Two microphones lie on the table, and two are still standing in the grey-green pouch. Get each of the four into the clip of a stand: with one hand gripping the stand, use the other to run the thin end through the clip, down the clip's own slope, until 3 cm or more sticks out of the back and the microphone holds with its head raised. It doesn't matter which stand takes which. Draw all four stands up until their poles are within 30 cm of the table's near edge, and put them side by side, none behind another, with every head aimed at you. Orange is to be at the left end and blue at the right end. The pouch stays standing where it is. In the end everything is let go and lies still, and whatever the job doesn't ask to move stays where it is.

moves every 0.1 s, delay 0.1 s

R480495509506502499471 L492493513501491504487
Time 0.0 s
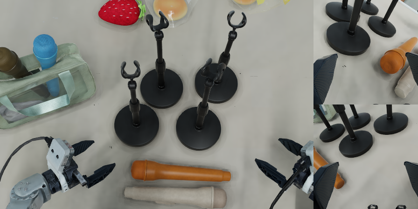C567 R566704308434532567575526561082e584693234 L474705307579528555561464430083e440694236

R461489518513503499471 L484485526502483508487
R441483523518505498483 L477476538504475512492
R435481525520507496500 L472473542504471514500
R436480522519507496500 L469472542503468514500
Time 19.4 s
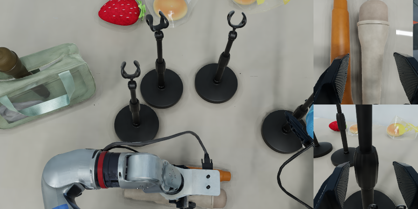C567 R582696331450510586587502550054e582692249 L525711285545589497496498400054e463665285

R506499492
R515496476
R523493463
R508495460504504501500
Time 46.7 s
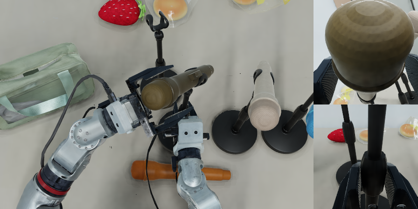C567 R518695333493510599600502507024e541707249 L514641317589465529542537417071e447682271

R503500500 L495499498
R503500500 L492503498
R502500500 L477510492
L466515486
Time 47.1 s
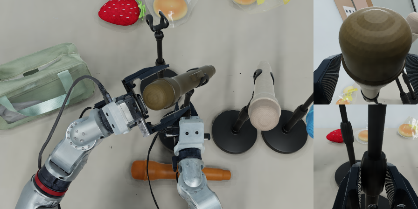C567 R519695333494510599600502506024e541707249 L511642316589465530542537417071e445682268

R501497500501494499490 L465530501491494500482
R501493499502489499490 L472541518484488500482
R498493497503479500490 L484553536479484501489
R494494496502472501490 L490559546477482502500
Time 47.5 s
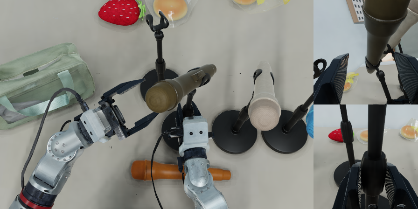C567 R520695333484509598599499516024e547707250 L500654321585471544552525418054e442685262

R488494494502466502490 L497566550476482504500
R484495494501464503490 L500568550475482505500
R482495494500467503490 L502567548476482505500
R484495495500471503490 L503567545477482505500e527512518
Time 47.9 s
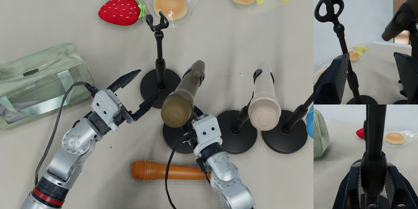C567 R516695331447509584585498553024e557706252 L500675338573489567568506427054e447689264

R490499497500480503490 L503559538480484504500e526510516
R494502499501488503490 L502551531483486505500
R498502500500495503490 L500534520488491504500
L502523511492495503500
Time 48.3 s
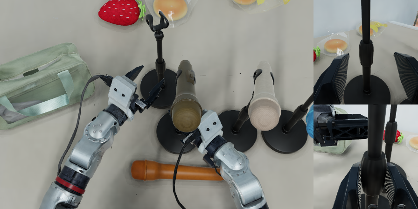C567 R513695330433507573574500568024e560704254 L501691350560507579580495440054e454691269

L502511504496498502500
L504505500
R501501501499499500531 L504502499
R501501501499499500531 L505501498
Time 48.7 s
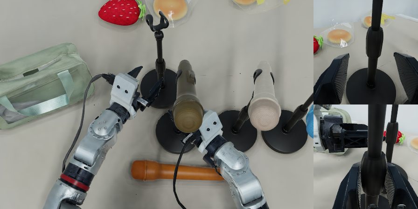C567 R513695330432507573573501568028e560704254 L501694351558511581582494443054e456691270

R501501501500500500525 L505500498
R502499501501501501507 L505500498
R502498501 L504500499
R502499501 L503499499
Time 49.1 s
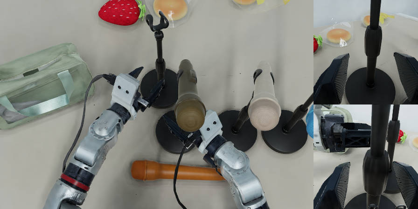C567 R513696330431507572573501569054e560704255 L502694351558511580581494442054e456691270

hold
R504500497
R507500493
R520497480
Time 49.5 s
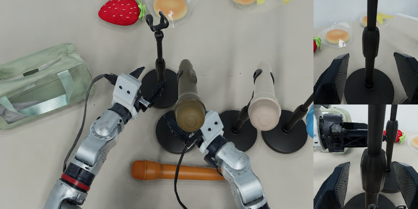C567 R514696329432507573573501568054e562704252 L502694350559511580581494441054e456691270

R531495469
R525498467497492491500
R511500471495484483500
R498508475491479477500
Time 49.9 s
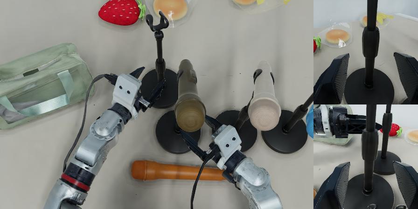C567 R522696319428516568568496573054e570702248 L502694350559511580581494441054e456691270

R493515476489479476500
R488519476488479475500
R486522476487479473500
R485524476487480473500
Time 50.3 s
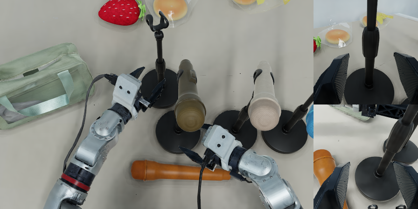C567 R518699312422545544544489589054e576693258 L502694350559511580581494441054e456691270

R485525476486481472500
R487526477486482471500
R489525479487484470500
R492523481489487473500
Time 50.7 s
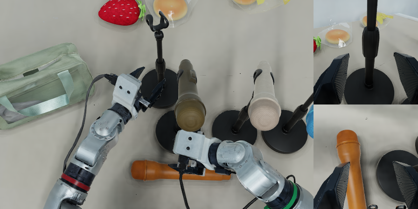C567 R510705304433573516515493599054e572682270 L502694350559511580581494441054e456691270

R495519485491490476500
R499514491494495483500
R500509496496498488500
R502504501498501494500
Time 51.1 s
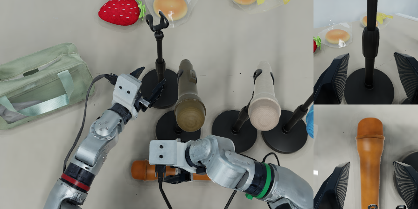C567 R507710298450587501502500600054e565675278 L502694350559511580581494441054e456691270

R502500504
R502499506
R501498506
R501497506
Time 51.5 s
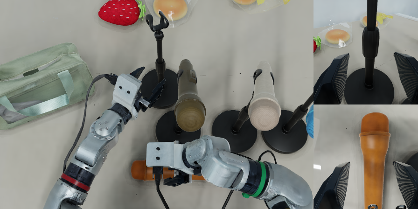C567 R507711298452588500502501600054e564675279 L502694350559511580581494441054e456691270

R501497506
R501497505
R500497504
R500498503
R500499502
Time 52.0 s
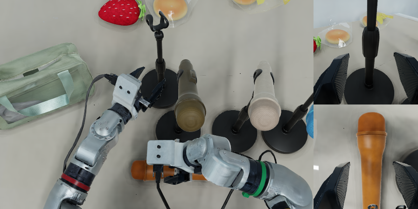C567 R507710299452588501504500600054e564675279 L502694350559511580581494441054e456691270

hold
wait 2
R498513500 L507502512
R497527500500501500500 L515503523
R497536500 L519505529
